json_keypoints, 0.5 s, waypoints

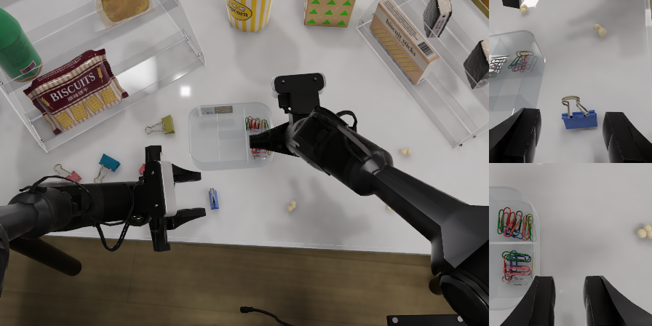R 352 -67 82, 42 5 -91, 12 -99 0, 18. L 255 96 58, 28 -79 -55, -95 -13 -29, 42. Camera 7 6 850, 36 1 -93, 4 -100 0
{"right": {"points": [302.1, -72.8, 191.1, 349.8, -47.9, 82.2, 354.4, -85.7, 82.2]}, "left": {"points": [221.9, 190.8, 123.6, 225.7, 91.8, 49.2, 284.5, 100.1, 66.9]}}

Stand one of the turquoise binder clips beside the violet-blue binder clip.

{"right": {"points": [303.0, -72.9, 190.7, 350.6, -48.3, 81.7, 355.2, -85.8, 81.8]}, "left": {"points": [201.8, 191.9, 142.3, 231.1, 123.4, 43.2, 283.0, 124.1, 77.7]}}
